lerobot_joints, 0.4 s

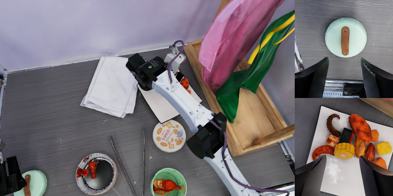R joints 26 156 159 -86 50 80, 514 -170 93, 41 -65 -64, -84 -54 2, 63. L joints 25 83 61 -52 7 22, 250 418 102, 29 1 -96, 5 -100 1, 57. Camera 147 2 769, 42 -10 -90, -22 -98 0
{"right_j1.pos": 26.4, "right_j2.pos": 156.1, "right_j3.pos": 159.2, "right_j4.pos": -86.3, "right_j5.pos": 49.8, "right_j6.pos": 80.0, "right_grip.pos": 71, "left_j1.pos": 25.4, "left_j2.pos": 83.4, "left_j3.pos": 61.1, "left_j4.pos": -52.1, "left_j5.pos": 6.7, "left_j6.pos": 21.6, "left_grip.pos": 65}

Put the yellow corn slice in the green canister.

{"right_j1.pos": 26.4, "right_j2.pos": 155.6, "right_j3.pos": 158.7, "right_j4.pos": -86.3, "right_j5.pos": 49.5, "right_j6.pos": 79.7, "right_grip.pos": 72, "left_j1.pos": 25.4, "left_j2.pos": 83.4, "left_j3.pos": 61.1, "left_j4.pos": -52.1, "left_j5.pos": 6.7, "left_j6.pos": 21.6, "left_grip.pos": 66}
